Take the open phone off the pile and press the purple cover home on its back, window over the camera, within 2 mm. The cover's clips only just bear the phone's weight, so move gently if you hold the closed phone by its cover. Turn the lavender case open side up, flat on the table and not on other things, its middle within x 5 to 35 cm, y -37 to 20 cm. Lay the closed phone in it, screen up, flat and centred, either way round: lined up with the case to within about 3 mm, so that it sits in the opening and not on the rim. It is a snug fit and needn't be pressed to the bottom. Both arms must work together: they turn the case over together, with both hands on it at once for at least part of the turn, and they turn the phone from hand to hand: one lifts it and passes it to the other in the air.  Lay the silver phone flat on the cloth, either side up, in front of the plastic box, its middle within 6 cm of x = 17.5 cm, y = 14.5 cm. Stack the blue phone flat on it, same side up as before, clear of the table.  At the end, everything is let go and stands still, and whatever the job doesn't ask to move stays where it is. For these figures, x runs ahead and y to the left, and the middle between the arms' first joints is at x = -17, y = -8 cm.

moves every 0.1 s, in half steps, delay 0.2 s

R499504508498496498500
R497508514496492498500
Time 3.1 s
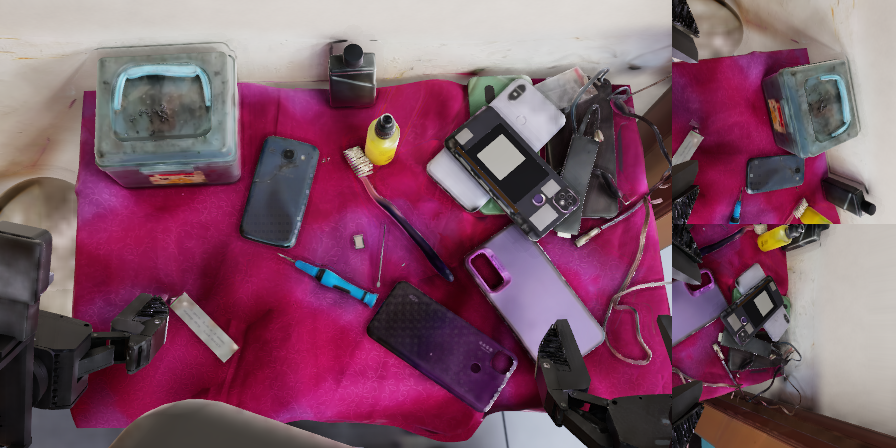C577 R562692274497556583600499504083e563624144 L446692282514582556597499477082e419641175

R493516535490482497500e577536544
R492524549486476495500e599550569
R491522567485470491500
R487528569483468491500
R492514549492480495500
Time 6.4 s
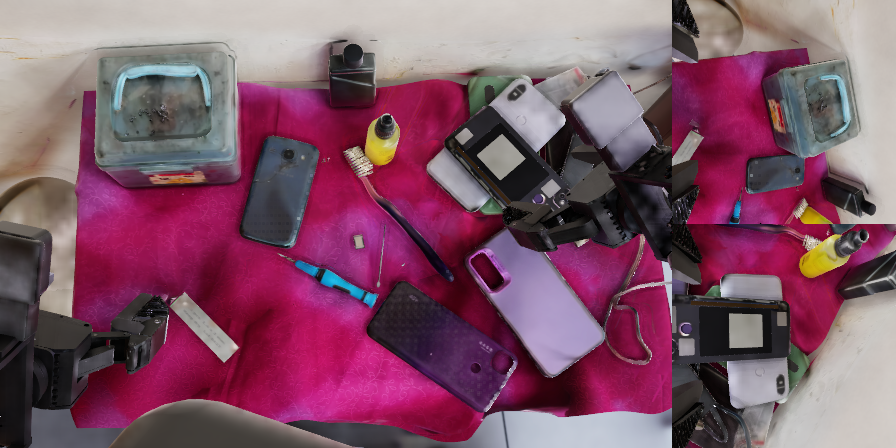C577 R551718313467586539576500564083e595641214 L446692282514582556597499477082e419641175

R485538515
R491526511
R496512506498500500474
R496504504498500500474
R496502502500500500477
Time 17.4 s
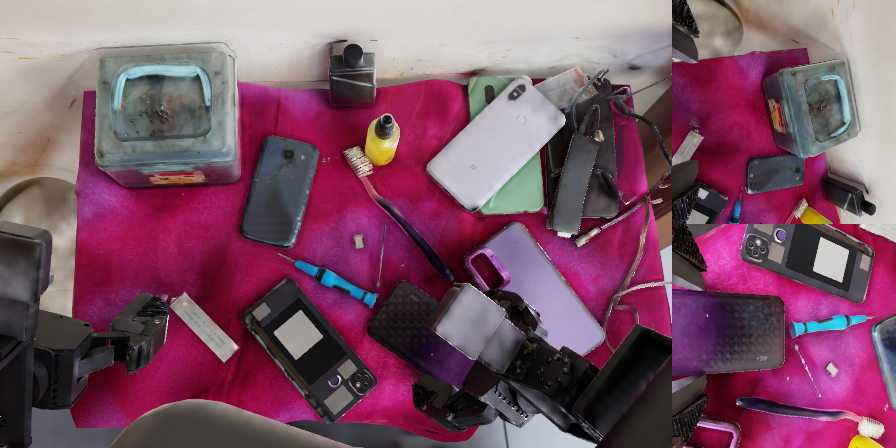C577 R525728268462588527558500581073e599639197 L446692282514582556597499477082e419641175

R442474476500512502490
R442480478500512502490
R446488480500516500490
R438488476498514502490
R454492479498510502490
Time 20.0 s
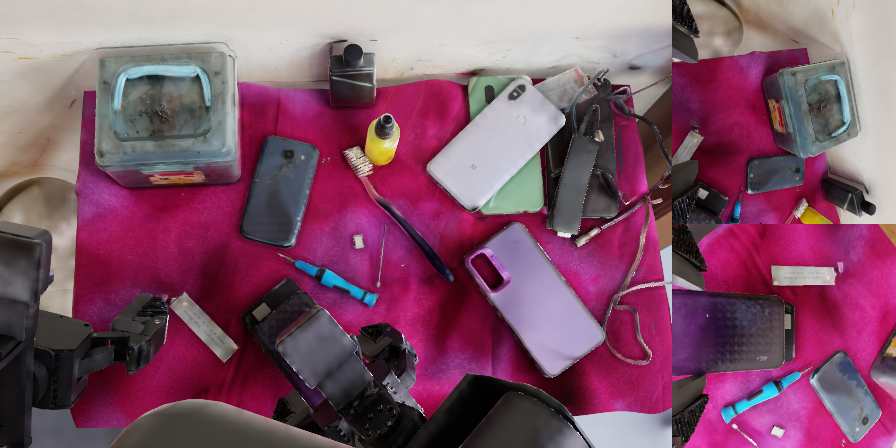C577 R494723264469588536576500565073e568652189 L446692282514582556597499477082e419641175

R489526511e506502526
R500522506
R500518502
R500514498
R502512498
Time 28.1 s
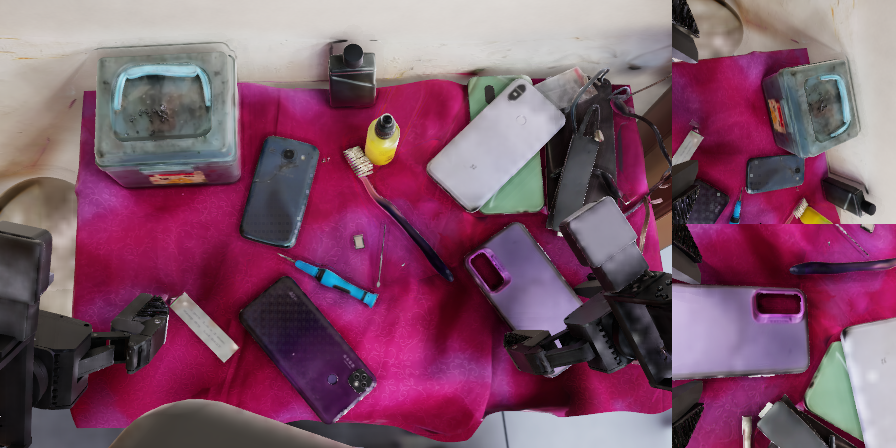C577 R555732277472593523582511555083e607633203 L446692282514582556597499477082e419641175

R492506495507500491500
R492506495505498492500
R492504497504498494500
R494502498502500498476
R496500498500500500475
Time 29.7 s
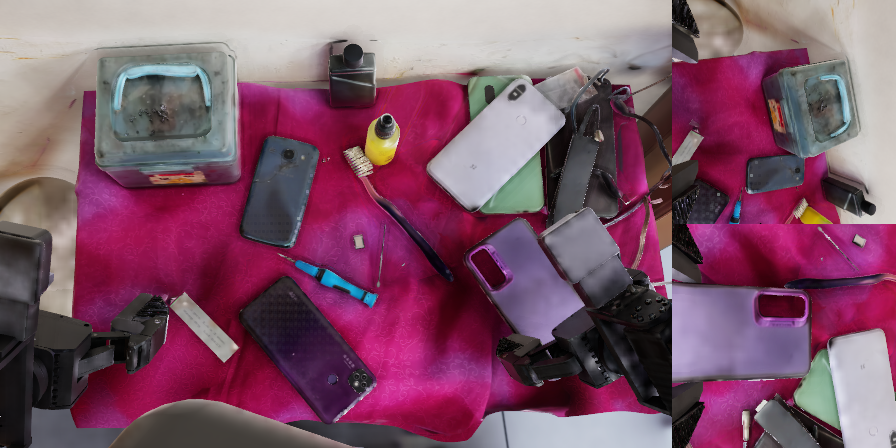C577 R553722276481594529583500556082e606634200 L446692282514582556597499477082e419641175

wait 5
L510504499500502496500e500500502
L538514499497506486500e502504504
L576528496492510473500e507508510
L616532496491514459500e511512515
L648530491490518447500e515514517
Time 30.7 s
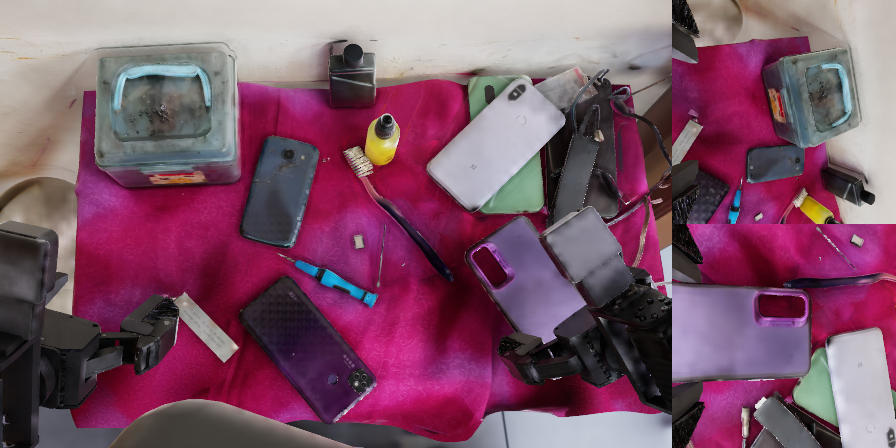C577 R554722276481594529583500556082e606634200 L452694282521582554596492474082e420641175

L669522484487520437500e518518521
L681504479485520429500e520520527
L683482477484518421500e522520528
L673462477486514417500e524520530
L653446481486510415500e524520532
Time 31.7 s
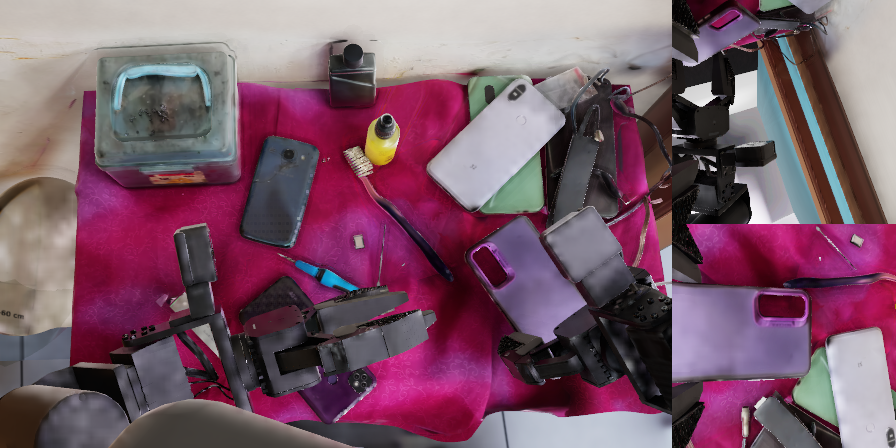C577 R554722276481594529583500556082e606634200 L526679275595492531502405470082e430650189

L499482520490484447500e522512532
L489496517493482454500e520510531
L483508515493484464500e518508529
L481514511494486474500e516506525
L481514509497486480500e513504519
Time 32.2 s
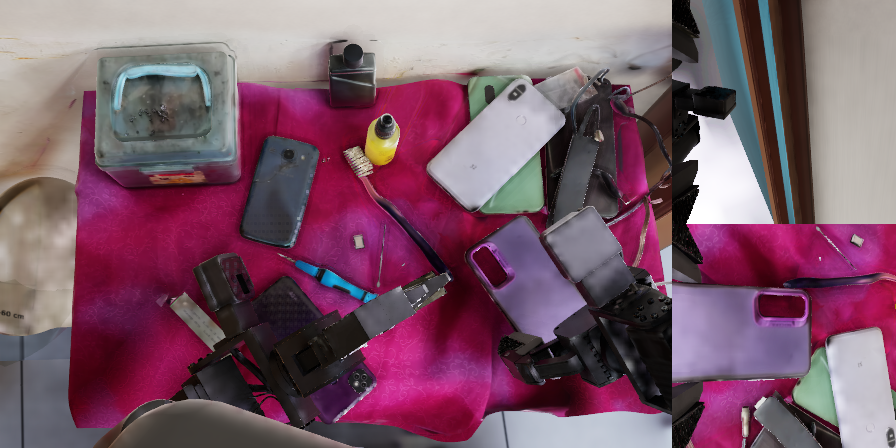C577 R554722276481594529583500556082e606634200 L525674280577454545462411473082e435653196

L484514505499488486500e511504515
L492508503500494494500e507502510
Le502500504
hold
hold
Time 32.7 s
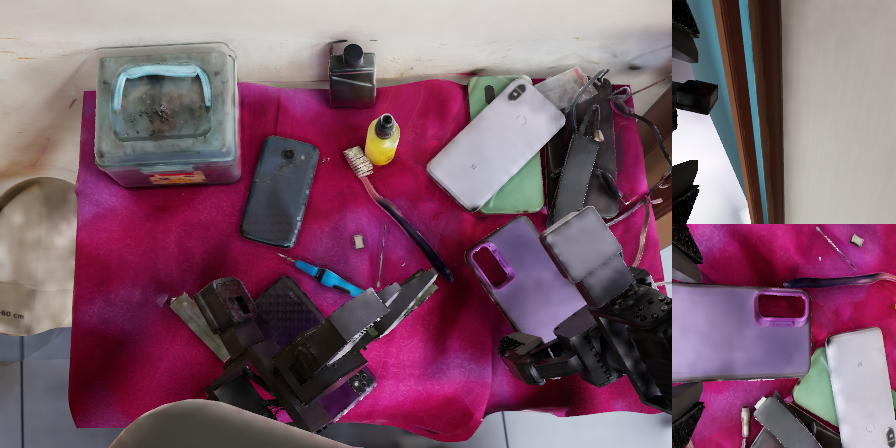C577 R554722276481594529583500556082e606633200 L521677281568447551456415471082e437653200

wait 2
R494490500498500506490
R490482501499502510490
R480462503497504520490
R468450500494506529490
R466434506492508533490
R464428507493508537490
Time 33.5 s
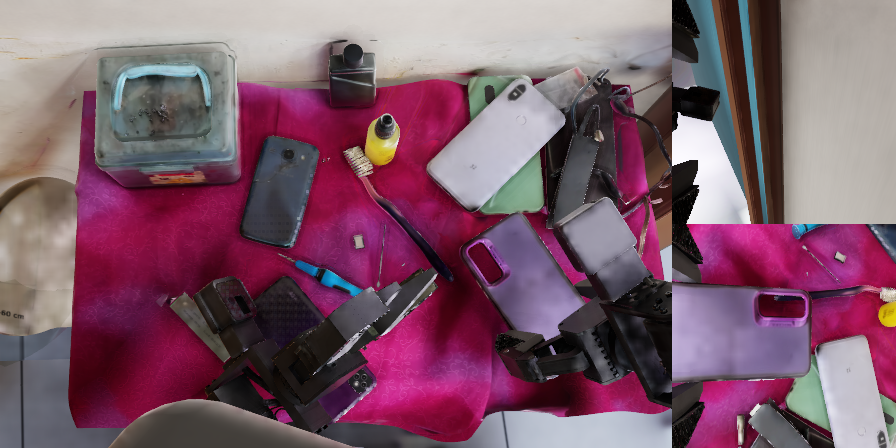C577 R549715276469591527583513554082e607632199 L521677281568447551456415471082e437653200

R465426509493508537490e514484493
R464428507493510537490
R467430508493510537490
R464430507493510537490
R462430507493510537490
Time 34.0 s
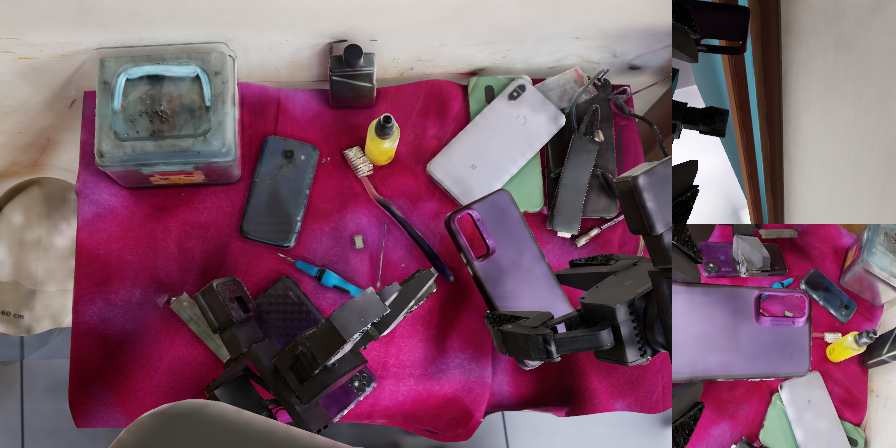C577 R539696277442578523577544546082e609630197 L521677281568447551456415471082e437653200

R462430505493508539490
R464430505491508539490e499498492
R464430507491510539490e500500494
R466434506493510535490
R466434504493510535490
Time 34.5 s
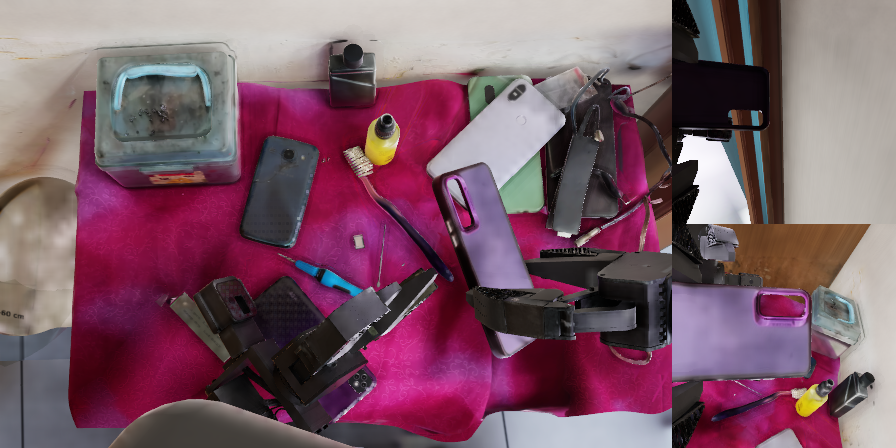C577 R528677279420556524560570537082e608631195 L521677281568447551456415471082e437653200

R472450504494506529490
R482466505495506520490
R490480503497504512490
R496492500
hold
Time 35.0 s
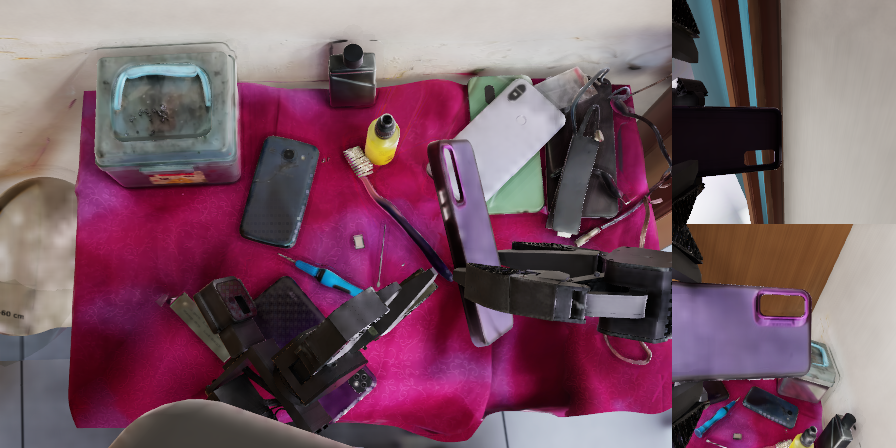C577 R522666279412539526546583531082e606633194 L521677281568447551456415471082e437653200

hold
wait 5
L502500502500500500485
L504498504500500500485
L511494507500500500473
L513490509500500498479e483502519
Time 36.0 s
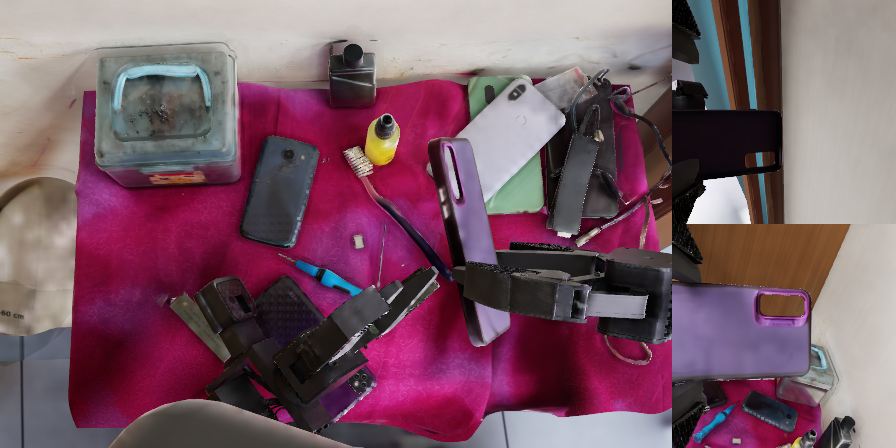C577 R522665279411538526545584531082e606633193 L521676282568447551455415471074e437654201

L517486511500500498472e480502526
L521490507500504502480
L521488509500502500473
L515486513502500500481
L517486513502500500487e494502523
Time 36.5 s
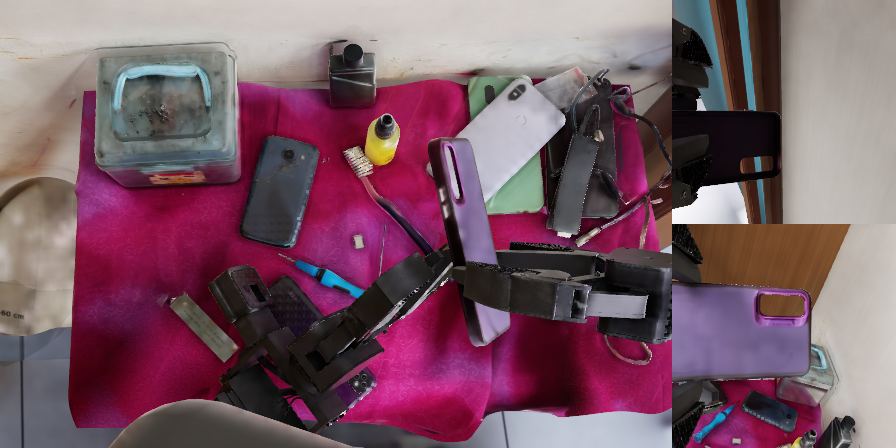C577 R522666279411538526545584531082e606633193 L525673285568447551455415472037e435654204

L517488511500500500495e488502525
L512492503
L510494503
L509494507
L509494507e491500519
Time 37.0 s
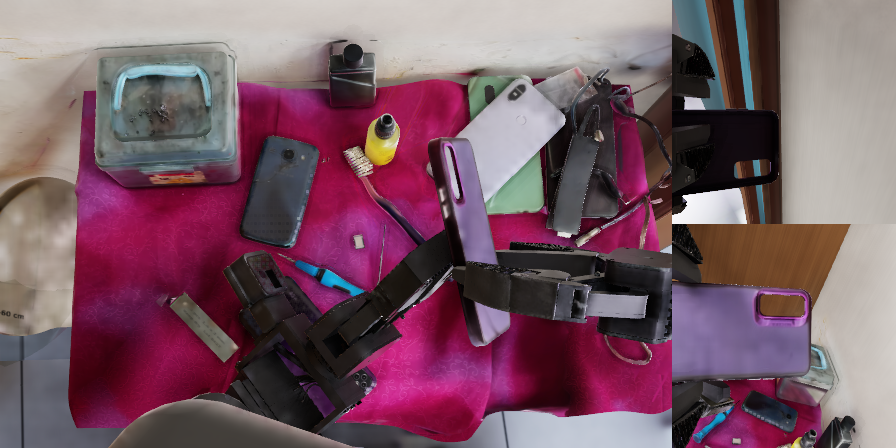C577 R522666279411538526545584531082e606633193 L529671287567447551455415471025e435654208

L506494506e487500521
L508496501
L506498500502502500475
L500500500502502500475
L500500500500500502482
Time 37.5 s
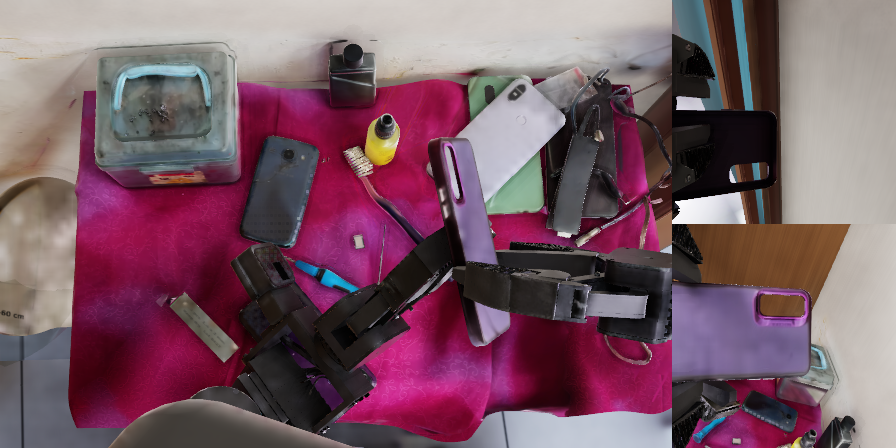C577 R522666279411538526545584531082e606633193 L531669288567446551455416471018e434654210

hold
Le493500509
Le493500511
hold
hold
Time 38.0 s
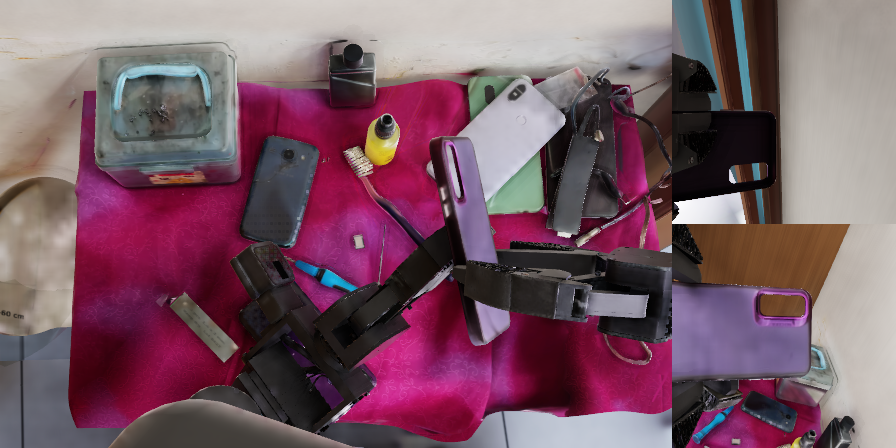C577 R522665279411538526545584531082e606633193 L531669289568447551455415471002e433654211

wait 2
R500500500498500506490 L500500500498500506498
R498500500499500512490 L498502500499500512498
R496498500498500524490 L492502499498500522498
R496496498496500530490 L490502497498500530498
R496498498496500522490 L492500495499502520498
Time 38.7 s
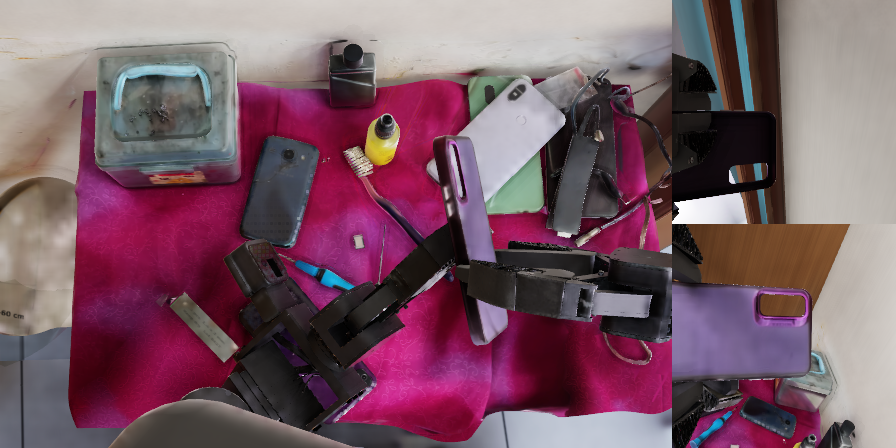C577 R522665280408530526538587531082e605634193 L530670289572454552463411472002e428653210

R496498498495500520490 L492500497499500518498e460490497
R498496500498500522490 L492500499498500522498
R496496500498500522490 L492500497498500522498
R496496500498500524490 L492500499498500522498
R496496500498500526490 L490500499498500524498
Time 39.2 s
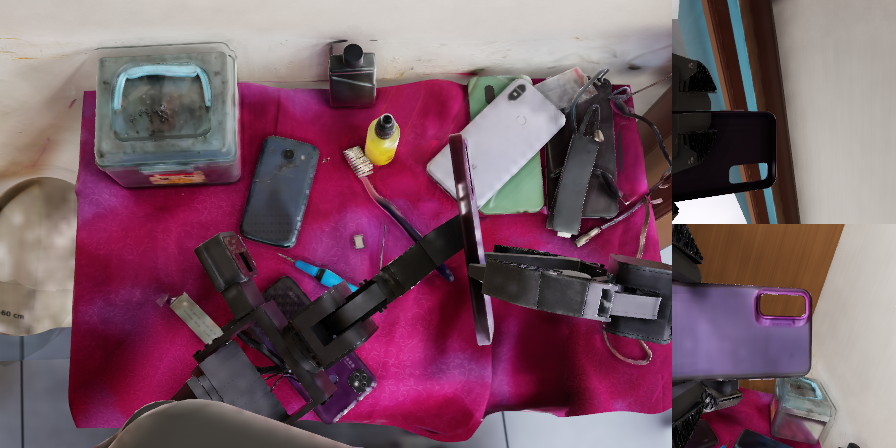C577 R521664279404512525519594528082e602636192 L528670288580470552482405474002e417650207

R496496500496500524490 L490498499498500522498
R496494500496500524490 L490498499498500522498
R498494502498500526490 L490496499500500524498
R498494502498500526490 L490496499500500524498
R498494502498500524490 L490496499498500522498
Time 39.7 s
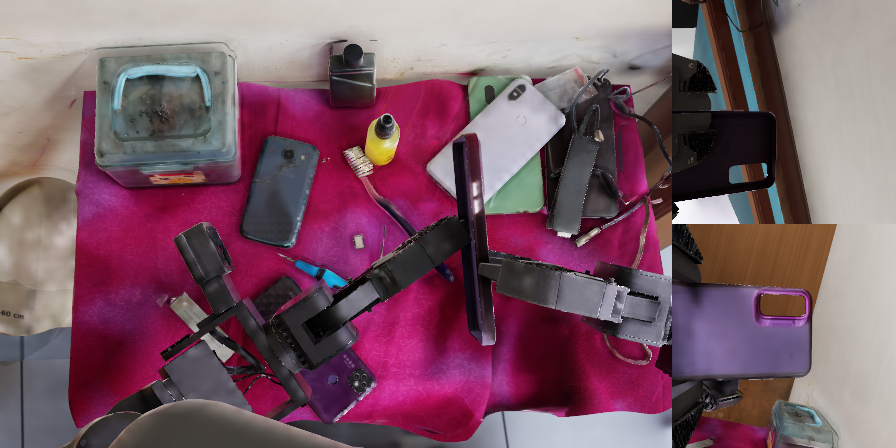C577 R521663279403493525500596527082e599638193 L526671288584487552501403475002e409647206

R498494502498500524490 L492496499498500524498
R498496502497500518490 L494496500499500518498
R498498502499500510490 L494498500499500510498
hold
hold
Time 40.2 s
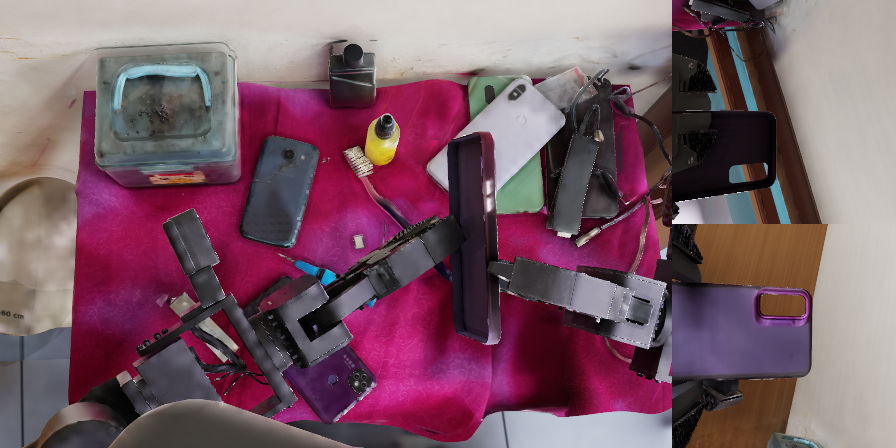C577 R520661279407475525481595525082e596641196 L525670288585505552520405477002e403644206

hold
hold
R500502502500502500514
hold
hold
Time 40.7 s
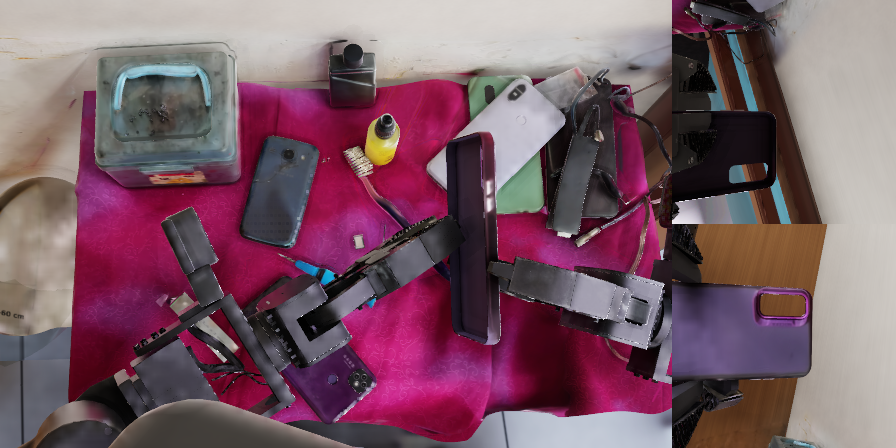C577 R520661279407474525480595525082e596641196 L524670288585505553520405477002e402644206

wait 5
R506500500
R510502501
R526504502
R538508505
R557504512504504498500
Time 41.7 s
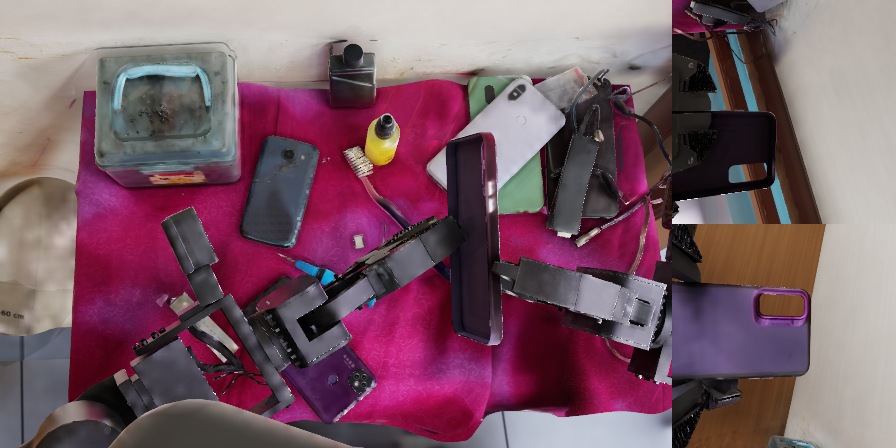C577 R522662279407474526480595525083e597641196 L524670288585505552520405477002e402644206

R568494519508508499500 L500504500
R545494513506506500500 L500504500
R541488517508510497500
R552478522514516495500
R552476522516516495500
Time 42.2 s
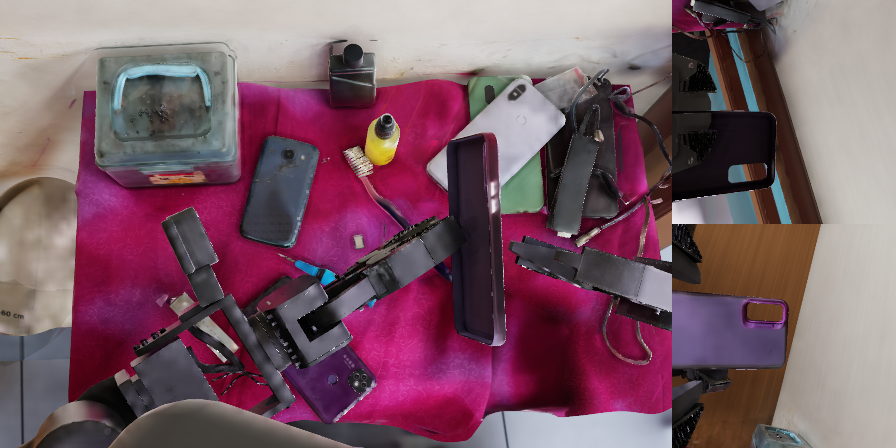C577 R535662283408475530484594530083e600638196 L525670288585505552520405477002e402644206

R546476521514516497500
R542476519514516497500
R540478519514514495500
R531482514510510497500
R525486512508508497500
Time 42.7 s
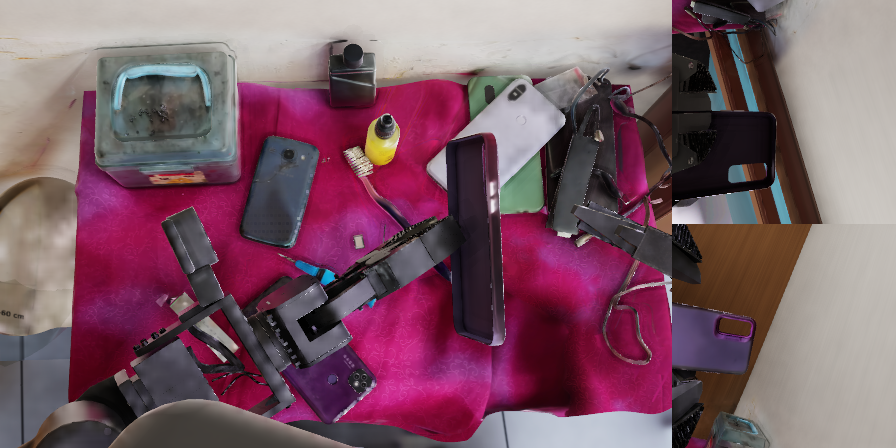C577 R547658289412475541495590543083e602636192 L524670288585505552520405477002e402644206

R519488509508508499500
R515488507506506500500
R510490505504504500500
R510488505506504500500
R510488505506504500500
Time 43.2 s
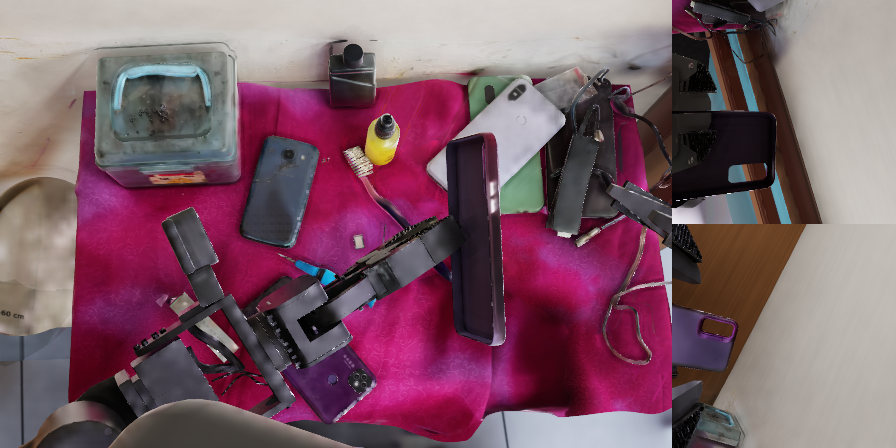C577 R552656292414475545500588548083e602635190 L525670288585505552520405477002e402644206

R506492502
R504492502
R506492502502502500500
R504492502
R500494498
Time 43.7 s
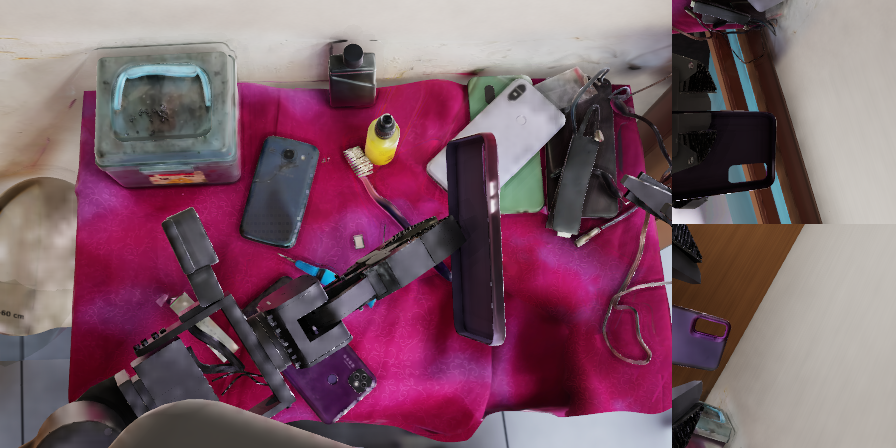C577 R554655293415475547503586550083e602635189 L525670288585505552520405477002e402644206

R498494498
R498496498
R498494498
R498494498
R498496498
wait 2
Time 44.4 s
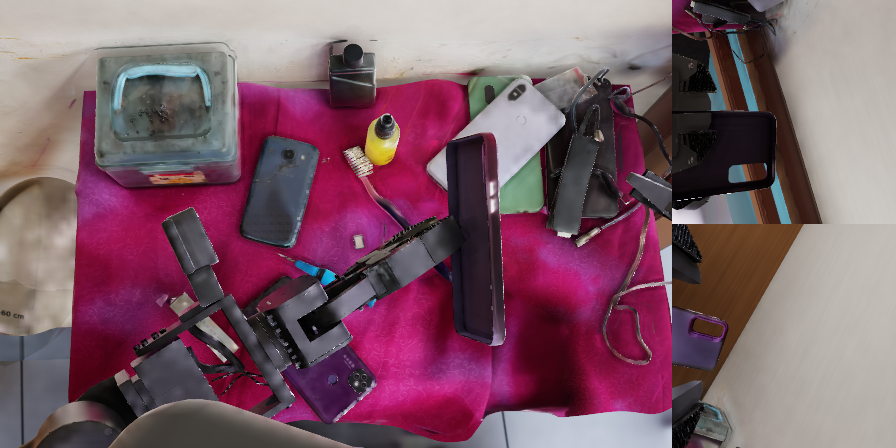C577 R555654293415475547503586551083e602635189 L525670288585505552520405477002e402644206

hold
L508500495502504500498e502502504
L529502484504512504498e507506514
L558504466507522510498e514512529
L580506448513532513498e523516544
L593514431517542519498e530518558
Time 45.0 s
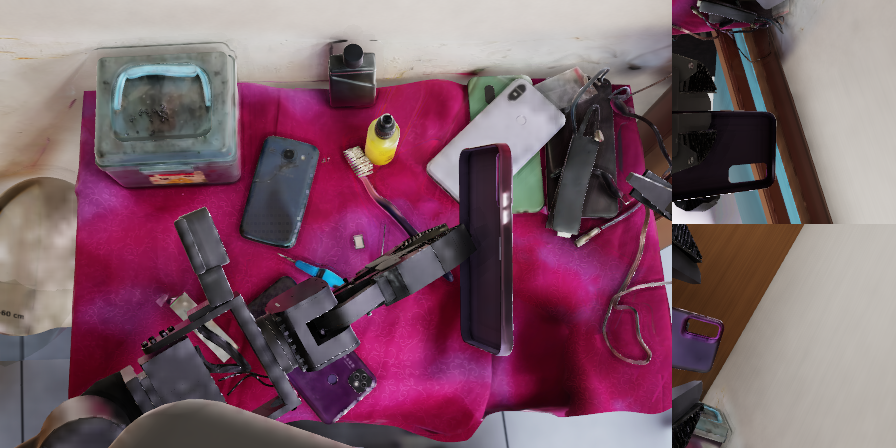C577 R555654293415475547503586551083e602635189 L528671285588507548521406474002e404645208

L596528419522550526498e537516569
L588542415529554534498e542514579
L570562419533554540498e545508589
L547582430537554545498e545500595
L518596451542552551498e547492597
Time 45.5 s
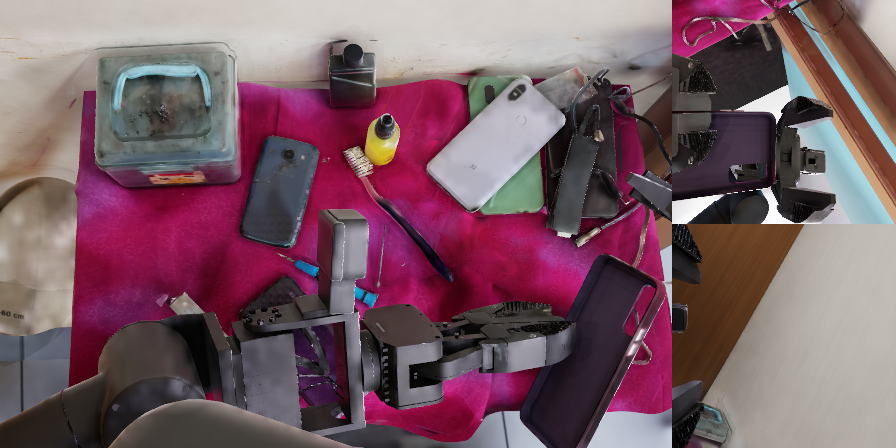C577 R555654293415475547502586551083e602635189 L552682263596527508527421445002e413648226

L491602481546548555498e547484597
L467602512548544555498e545476593
L449594544550538554498e542470587
L437580569548530553498e540468577
L436558581544524547498e533468566
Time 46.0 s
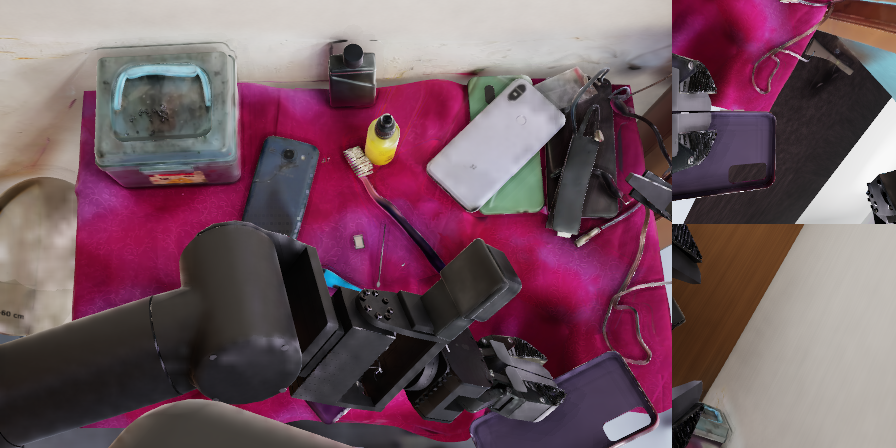C577 R555654293415475547502586551083e602635189 L547708259571570492526464410001e424644247

L440538581539518539498e526470554
L453522570530512528498e519476539
L471510544517506517498e510484523
L487504519507502508498e503492510
L496500504
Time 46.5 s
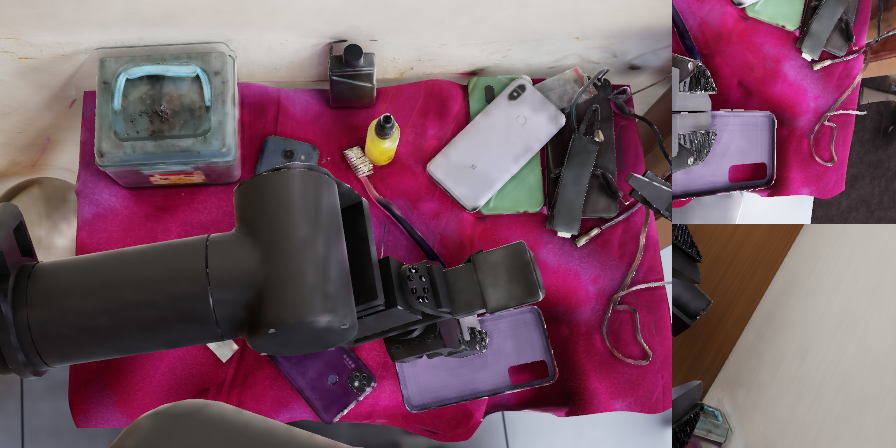C577 R555654293415475547502586551083e602635189 L535718275548588507519497402001e430639259

hold
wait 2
L498506500
L498514500
L500524500
L500528500
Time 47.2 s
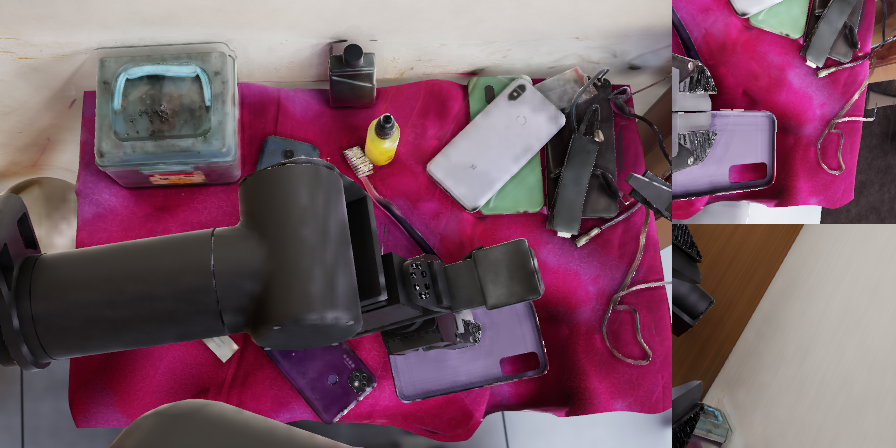C577 R555654293415475547502586551083e602635189 L534719277546589508518499402001e431638260

L500526498
L500522498
L502522498
L502516496500500500517
L502510496500500500517
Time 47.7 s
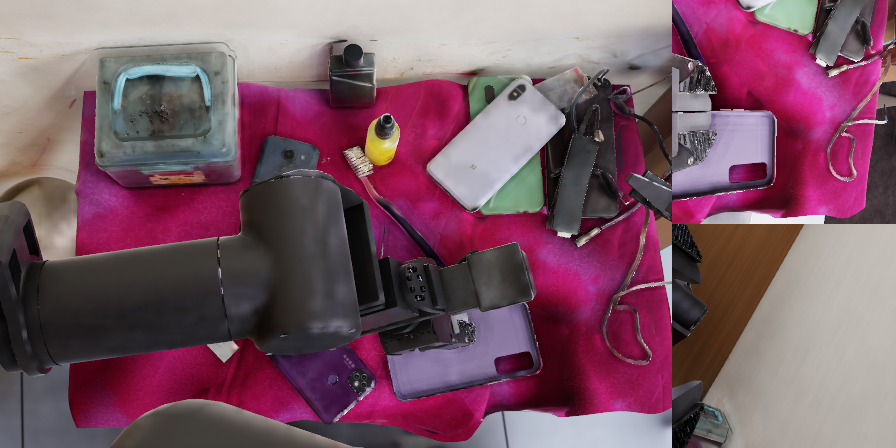C577 R555654293415475547502586551083e602635189 L534725277546589508518500402001e431639259

L502502498500500498514
L500500500500500498506
hold
L500500498
L498490498500500500525
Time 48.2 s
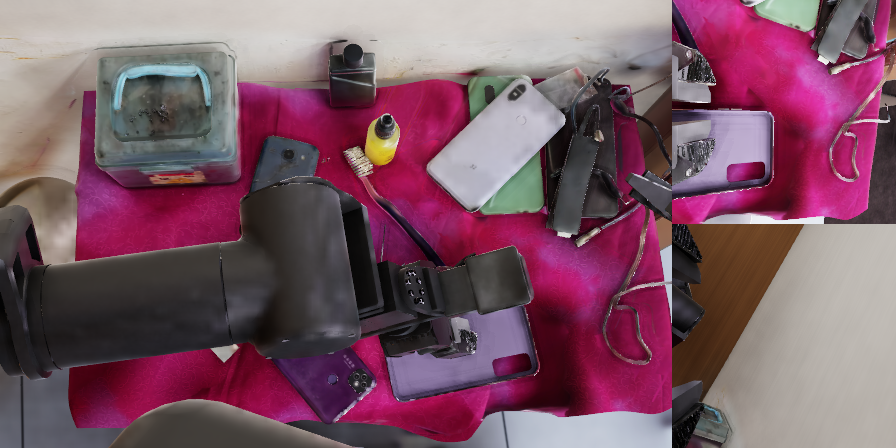C577 R555654293415475547502586551083e602635189 L534726277546588508518499402017e431639259

L498480498500500500524
L494472500500500500540
L490470501500500500540
L488470501500500500538
L492478503500500500525
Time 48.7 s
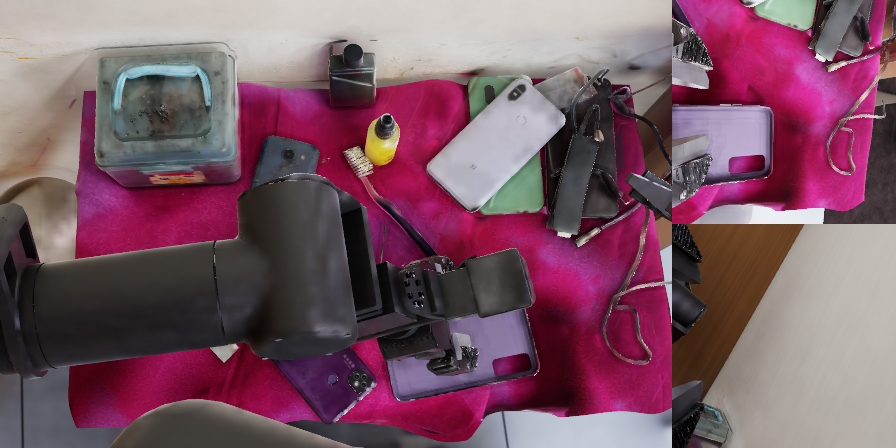C577 R555654293415475547502586551083e602635189 L533722275546588507518499402057e430639259

L490478501502500500512
L486476499
L486478497
L490484499
L492488499
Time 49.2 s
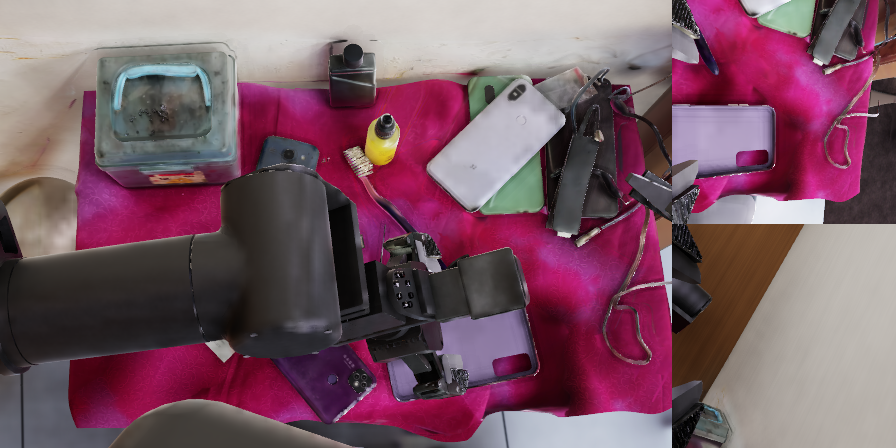C577 R555654293415475547502586551083e602635189 L530717275546588508517500402082e427638259

L496494500
hold
hold
hold
L500498504e498500498
